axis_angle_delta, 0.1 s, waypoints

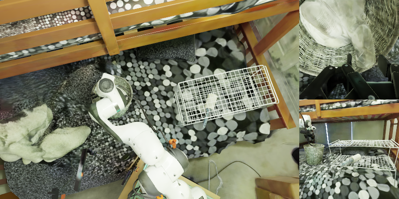R 693 -314 347, 32 -1 -95, 51 84 17, 50. Camera 277 -159 1506, 12 -22 -97, -88 -48 0

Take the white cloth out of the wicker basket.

position: 1.0 1.7 -1.3; rotation: 0.79 0.44 0.43 4.5; gripper: 5.0
